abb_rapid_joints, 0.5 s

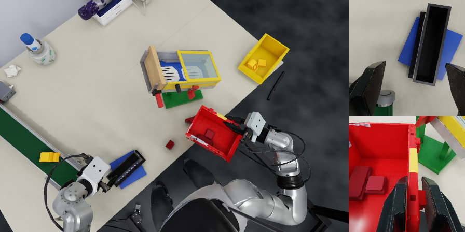R joints 43 -31 -61 -35 50 30 55, 168 -275 138, 87 38 -31, 39 -92 -1, 16. L joints -55 69 -27 -23 -19 59 -72, 274 130 122, 19 -49 -85, -96 -26 -6, 65. Camera 136 -33 823, 21 -16 -96, -60 -80 0
T_ROB_R: MoveAbsJ [43.5,-31.3,-60.7,-34.6,49.8,29.6,55.0], vmax, fine, tool0;
T_ROB_R: g_MoveTo 15.8;
T_ROB_L: MoveAbsJ [-54.6,68.8,-26.6,-22.8,-19.5,59.1,-72.1], vmax, fine, tool0;
T_ROB_L: g_MoveTo 64.9;

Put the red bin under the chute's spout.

T_ROB_R: MoveAbsJ [44.1,-30.2,-64.9,-18.4,45.6,24.0,60.2], vmax, fine, tool0;
T_ROB_R: g_MoveTo 0.0;
T_ROB_L: MoveAbsJ [-66.4,65.0,-42.7,-23.3,-13.2,63.2,-78.1], vmax, fine, tool0;
T_ROB_L: g_MoveTo 63.8;
